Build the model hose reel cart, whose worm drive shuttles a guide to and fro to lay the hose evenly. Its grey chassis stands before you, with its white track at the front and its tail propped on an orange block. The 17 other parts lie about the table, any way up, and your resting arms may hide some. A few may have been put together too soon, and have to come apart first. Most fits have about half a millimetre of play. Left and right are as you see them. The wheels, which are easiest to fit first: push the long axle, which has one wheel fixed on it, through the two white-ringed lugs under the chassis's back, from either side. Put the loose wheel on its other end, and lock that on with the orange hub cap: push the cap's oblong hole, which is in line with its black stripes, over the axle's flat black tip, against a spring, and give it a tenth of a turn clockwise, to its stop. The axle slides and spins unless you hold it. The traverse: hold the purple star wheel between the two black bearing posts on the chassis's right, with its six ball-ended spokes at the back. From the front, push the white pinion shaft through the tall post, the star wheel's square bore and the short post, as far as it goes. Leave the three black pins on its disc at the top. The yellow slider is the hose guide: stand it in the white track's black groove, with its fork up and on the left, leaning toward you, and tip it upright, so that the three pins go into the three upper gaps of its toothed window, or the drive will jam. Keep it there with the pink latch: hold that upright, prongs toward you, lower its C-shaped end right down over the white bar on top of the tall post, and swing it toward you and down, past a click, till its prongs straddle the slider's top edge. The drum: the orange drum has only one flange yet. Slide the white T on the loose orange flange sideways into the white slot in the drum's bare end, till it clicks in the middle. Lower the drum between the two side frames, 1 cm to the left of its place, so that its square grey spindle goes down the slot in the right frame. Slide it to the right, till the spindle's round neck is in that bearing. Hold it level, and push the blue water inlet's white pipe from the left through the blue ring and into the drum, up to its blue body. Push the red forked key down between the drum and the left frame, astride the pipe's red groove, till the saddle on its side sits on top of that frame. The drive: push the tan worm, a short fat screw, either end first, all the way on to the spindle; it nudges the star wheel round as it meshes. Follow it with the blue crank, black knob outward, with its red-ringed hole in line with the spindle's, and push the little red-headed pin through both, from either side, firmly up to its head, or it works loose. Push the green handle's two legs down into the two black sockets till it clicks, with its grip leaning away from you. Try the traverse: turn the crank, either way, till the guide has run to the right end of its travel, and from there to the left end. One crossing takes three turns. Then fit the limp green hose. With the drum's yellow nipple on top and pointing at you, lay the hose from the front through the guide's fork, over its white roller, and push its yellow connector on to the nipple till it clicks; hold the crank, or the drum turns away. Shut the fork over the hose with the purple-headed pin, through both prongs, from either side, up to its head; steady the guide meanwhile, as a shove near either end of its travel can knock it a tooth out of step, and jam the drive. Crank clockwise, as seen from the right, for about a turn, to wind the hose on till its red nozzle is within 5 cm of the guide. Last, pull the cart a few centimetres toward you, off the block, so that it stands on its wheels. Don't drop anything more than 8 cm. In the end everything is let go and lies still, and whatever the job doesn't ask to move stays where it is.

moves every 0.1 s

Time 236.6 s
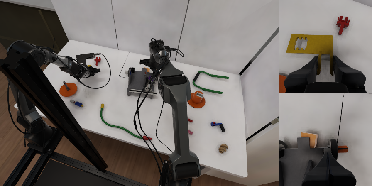C555 R522676417504596527598500482000 L425685422492575566599496516032

R498485498 L537482505504508479490
R496471495 L540481501502509478490
R497472494 L527488499500507485490
R499461490502498500514 L524490494497506486490
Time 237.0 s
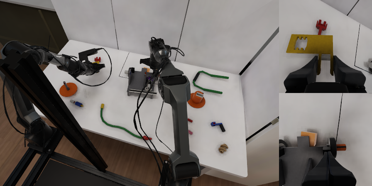C555 R523673416505597525598500482002 L437679423514572568596474508032

R502451487504496501506 L526490489495507486490
R501455488503496501500 L522491490495506487490
R504457482504493502500 L517493485493505490490
R507460474505492502505 L512494481490505492490
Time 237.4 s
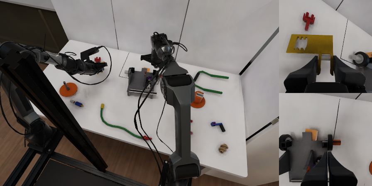C555 R523664413504596528599500485002 L444676419528573563592462503032

R510458469506490502505 L511495477488505492490
R510457469509490502507 L498497476488502495490
R505466479508492502505 L494500485492500497490
R501477489505495502500 L491502493496499500490
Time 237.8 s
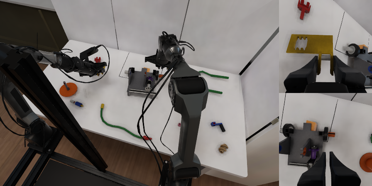C555 R527654404499594533600502495009 L447673412536577553589455506032

R498485497503498502500 L493505497
R497488498 L494505497
R498488498 L495504497
R498488498 L495504498
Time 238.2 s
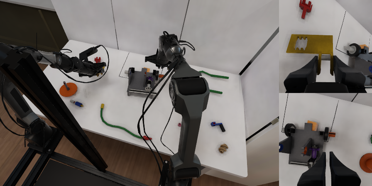C555 R527653403498594534600503496009 L446673412535577553589455506032

R499489498 L496503499
R499493498 L497502499
R500497498 L499501499
L500501500
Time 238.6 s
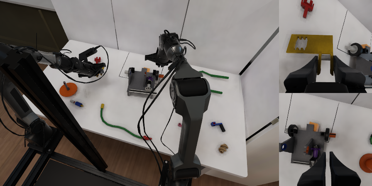C555 R527651403497593536600504496009 L445674411535578552589456507032

hold
hold
R503495486502497499505 L490499498499498500490
R504495486502497499505 L490499498
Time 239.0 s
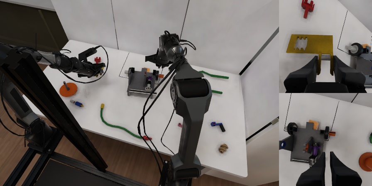C555 R527651400497594535600504498012 L444674411534578552590456507032

R502495492502498500500 L493499498
R500496501 L498499499
R499498503
R499499503
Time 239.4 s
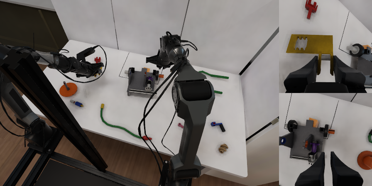C555 R528650399497593536600504499013 L443674411534578552589456508032

R500499503
R500499503
hold
hold
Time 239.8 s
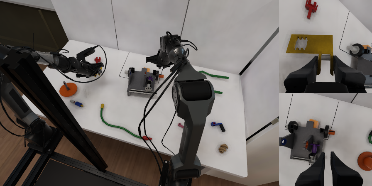C555 R528649399497593537600504499013 L443674411534578552589456508032

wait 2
R503496486503497500505 L490498500501497500490
R503496486503497499505 L490498500
R502497490 L493498501
R500498498 L497498503
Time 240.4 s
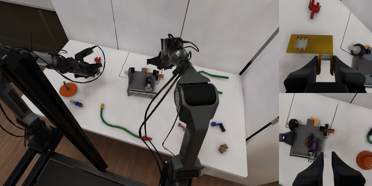C555 R528648396496592539600504501018 L441674410533578553589456510032

L498498503
L499498503
L499498503
L499499502
L500499502
hold
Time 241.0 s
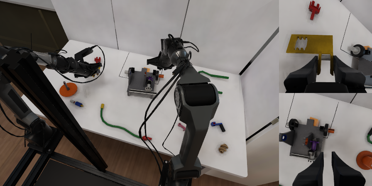C555 R528648396496592539600504501018 L440673411533578553589456510032

hold
hold
hold
R502499485502498500505 L491496501502498501490
R502498485502498500505 L491496501
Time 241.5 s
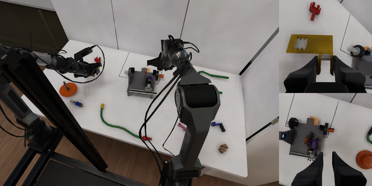C555 R529648394496592539600503503021 L439673411532577555589456510032

R502498490 L493497501
R501499499 L497499501
hold
hold
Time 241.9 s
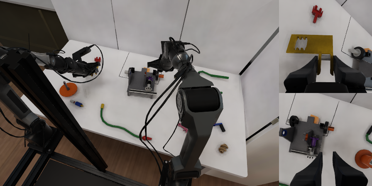C555 R529648392496591541600503504022 L438672412531577556589456511032

hold
R502501485502500501508 L493496501503499502490
R501501485502500501508 L493496501503498502490
R501500490 L495496501500498504490
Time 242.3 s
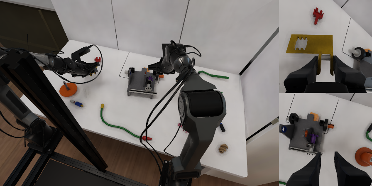C555 R529648389496591541600503504029 L437671412530576557590457510032

R501499484503498500500 L494494503502496505490
R501499486503498500500 L493492502499496507490
R501500476504498500500 L487489503503494509490
R501500484503499500500 L492492501502496507490
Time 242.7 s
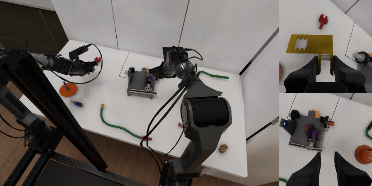C555 R530648383495589544600503506030 L432670413521576561592463515032

R501499490 L497494501501498504490
R500499498 L503496501
L506495502
L508495502
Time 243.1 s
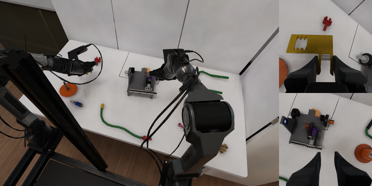C555 R530648381495589545600503507030 L431669413517577562593466517032

L508495502
L506496502
L504498501
L503499500
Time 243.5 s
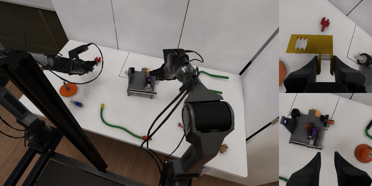C555 R530648381495589545600503507030 L432669413518576563593465515032

hold
hold
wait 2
R494501486501500501506 L501495503503504503490
R489502473502499502506 L502490505506507505490
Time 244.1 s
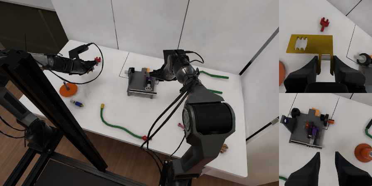C555 R530648380495589546600503507032 L432668413518576563593465515032

R484503463503499503500 L503485507508510507490
R485502473503499502500 L503488506507508506490
R486504472503499503505 L503487506507508506490
R487506468503499503505 L503486506508509507490
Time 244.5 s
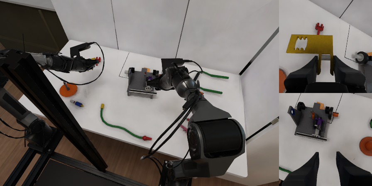C555 R525649368491587549600506507038 L434664415521572567595470502032

R488508461503499503500 L503483507509510508490
R490506472502499502500 L502487506508508507490
R492508473502499502505 L502486506508508507490
R492510470503499502505 L503485506509508508490
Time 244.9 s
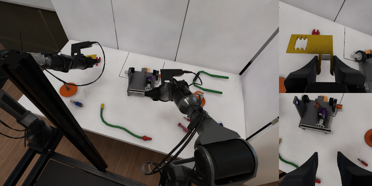C555 R523651357488585551599509508043 L435660417523568570597477490032

R492514463503499503500 L503482507510509508490
R494511472502499502500 L502486506508507507490
R495512473502498502506 L502485506508507507490
R496514471503498502506 L502484506509507507490
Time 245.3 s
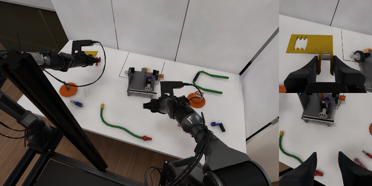C555 R521655346485583553599512509048 L436655418525563573597484481032

R496518465503498503500 L503481507510509509490
R497515474502499503500 L502485506508507507490
R497508487 L506482505509509507490
R498501497 L510479504511512509490
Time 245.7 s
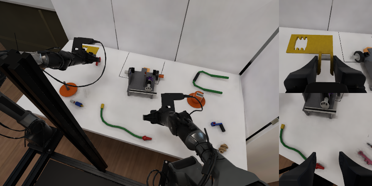C555 R520660338482582554598515509049 L438651420527559576596492472032

R498499500 L522481496507516505490
L533486488501518500490
L528493487498514498490
L530495483495515497490
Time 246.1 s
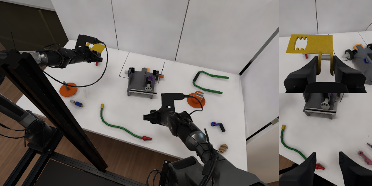C555 R520659338482581555598515509049 L446646417540557572589495455032

L532495479494516496490
L528495481494514497490
L529494477494516497490
L530493474493517496490
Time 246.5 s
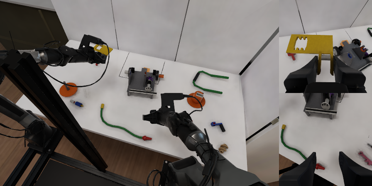C555 R520659338482581555598515510049 L456644411554559561580488441032

L525494477494514497490
L524497476496516500490
L523499474498518503490
L522502474501520507490
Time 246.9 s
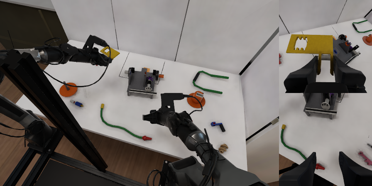C555 R520659338482581555598515510049 L463643404563560549570484431032

L520505474503521510490
L516508476505521512490
L514510477506521513490
L512513478506521514490
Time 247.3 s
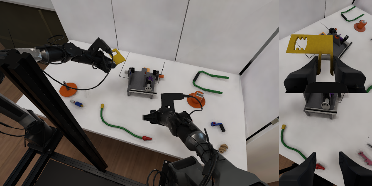C555 R520659338482581555598515510049 L469643396567565538553494416032

L510514478506521515490
L507514479506521515490
L505514480507520515490
L503515482507519515490
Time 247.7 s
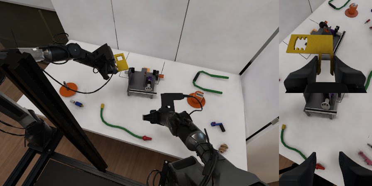C555 R520659338482581555598515510049 L472646389564572527529509405032

L502515483507519516490
L500515485507519516490
L499515486508518516490
L497514488508518517490
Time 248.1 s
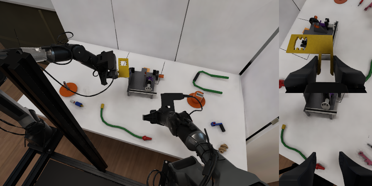C555 R520659338482581555598515510049 L472648384558579521509519402032

L496514489509518517490
L494513492509517517490
L493512494509516517490
L492511497510516518490
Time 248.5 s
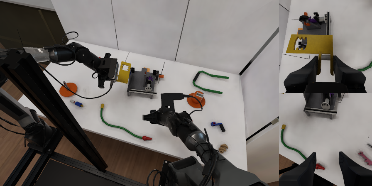C555 R520659338482581555598515510049 L471651381546586520483530406032

L491510498511515518490
L490509500511515518490
L490508502511514518490
L491507504512514518490
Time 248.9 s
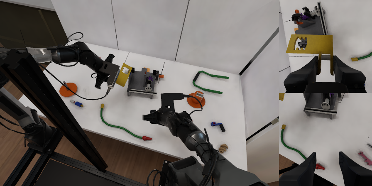C555 R520659338482581555598515510049 L468651381534591524461537415032

L492507505512514518490
L494508505513514518490
L496509505513513518490
L498511505512513518490
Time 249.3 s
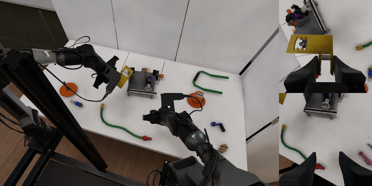C555 R520659338482581555598515510049 L467652381524592531444539427032

L500511505512513518490
L502512504512513518490
L504512503513514518490
L506512502513514517490
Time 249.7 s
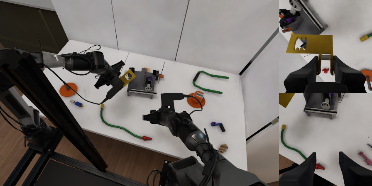C555 R520659338482581555598515510049 L469655382512590541425536445032

L507511503514514517490
L509509503514514516490
L511507503515514516490
L512505502515514515490
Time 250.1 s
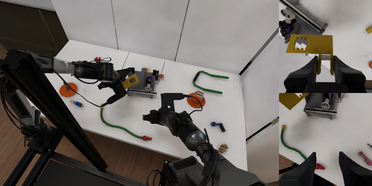C555 R520659338482581555598515510049 L473657382508586551413531462032

L514503502516514515490
L515502501516514514490
L517501500517514514490
L518500498518514513490
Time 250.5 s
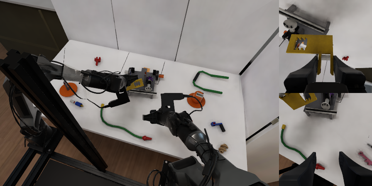C555 R520659338482581555598515510049 L479657381506577563404523482032

L520498497518515512490
L522497496518515511490
L524495494519514510490
L525495492519514510490
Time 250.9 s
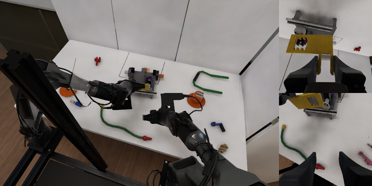C555 R520659338482581555598515510049 L487656379511566575401513503032

L526494490519514509490
L519500499514510506490
L511506509510506504490
L504512515506502503490
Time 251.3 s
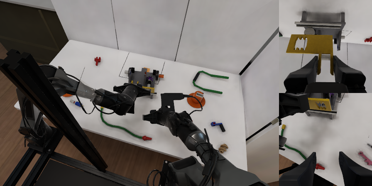C555 R520659338482581555598515510049 L494656377518555582402504519032

L502515516503500502490
L500516514
L499512510
L500510508
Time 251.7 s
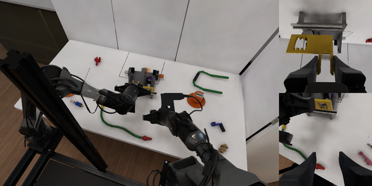C555 R520659338482581555598515510049 L495659380517554582402504518032

L499510507
L499512508
L498512509
L498513508500500502490
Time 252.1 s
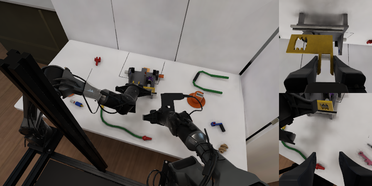C555 R520659338482581555598515510049 L495661381518554582402504518032

L497511507
L497509506
L497507505
L497506505
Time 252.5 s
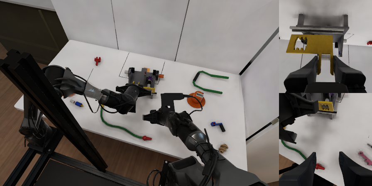C555 R520659338482581555598515510049 L496662381518555582402504518032

L497506504
L497506504
L497505503
L497503502
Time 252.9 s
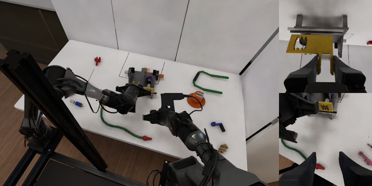C555 R520659338482581555598515510049 L495663382517554582402503518032

L498502501
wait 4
L499501501
L499503501501499500490
L499505501
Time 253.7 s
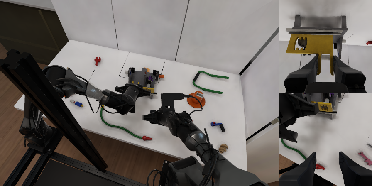C555 R520659338482581555598515510049 L495664383517554582402502518032

L500507501
L500507502
L500507502
L499504502
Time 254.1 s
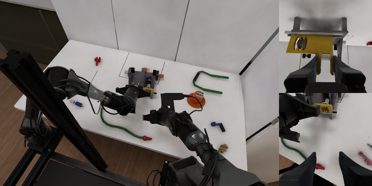C555 R520659338482581555598515510049 L495666383516553583402503518032

L499503501
hold
hold
hold
L501500502495500501490
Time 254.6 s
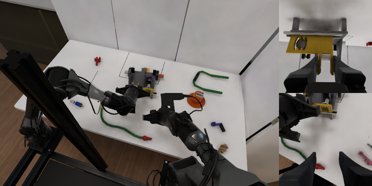C555 R520659338482581555598515510049 L495667383516553583402503517032

L501498504490500502490
L503497504487501502490
L503497506485501502490
L502498506485500502490
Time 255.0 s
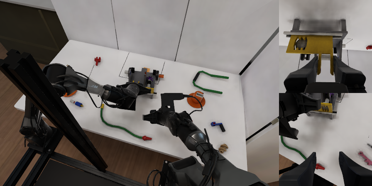C555 R520659338482581555598515510049 L495667385515562577401502517032

L502498505486500502490
L502498503491500501490
L501498500495501500490
L501498500
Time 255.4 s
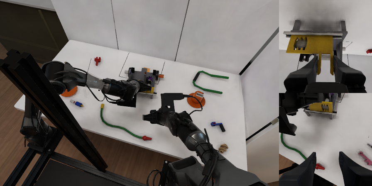C555 R520659338482581555598515510049 L495667386513570570401502516032

L501498500
L501498499
L501498499
L501498499
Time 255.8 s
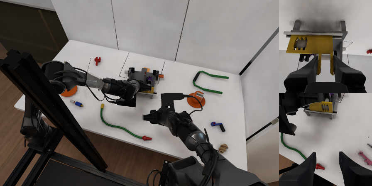C555 R520659338482581555598515510049 L495667387513571569401502517032

L501498500
L501498500
L501498499
hold
